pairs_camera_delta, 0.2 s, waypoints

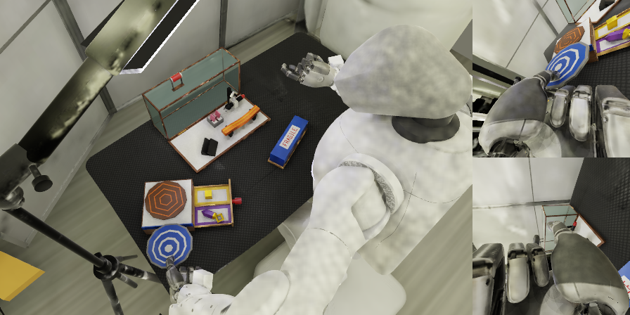R 186 -326 1140, -69 -55 46, 61 -10 79, 34, tips -42 -76 200, -38 -115 199, -18 -77 99, 1 -78 93, 19 -85 82. L -186 287 913, -31 -74 59, 13 58 80, 3, tips -39 91 189, -40 101 190, -21 74 101, -1 77 95, 18 83 84. Camera 1043, 0 -52 -86

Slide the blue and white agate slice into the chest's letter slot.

R: position x=+0 y=+0 z=+0 rotation rx=+0.1 ry=+0.1 rz=+0.1 grip=+2 thumb thumb_x=+0 thumb_y=+0 thumb_z=+0 index index_x=+0 index_y=+1 index_z=+0 | L: position x=-16 y=+32 z=+42 rotation rx=+5.3 ry=-5.6 rz=+2.0 grip=-3 index index_x=+0 index_y=+0 index_z=+0 ring ring_x=+0 ring_y=+0 ring_z=+0
